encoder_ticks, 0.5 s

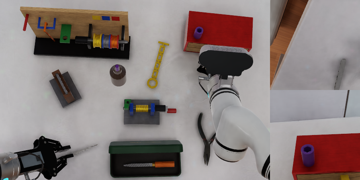R joints 41 111 -142 -62 -5 50 85, 492 -146 24, 70 -4 -72, -6 -100 0, 12. L joints -25 -65 177 89 141 -17 -12, 240 185 39, 29 -60 -74, 90 43 0, 13. Camera 157 26 916, 26 2 -96, 7 -100 0
2520,3316,432,1348,1996,2612,3019,12,1762,1312,4066,3060,3655,1856,1906,13

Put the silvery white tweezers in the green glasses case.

2520,3316,432,1348,1995,2612,3019,0,1794,1269,4025,3011,3782,1858,1808,12
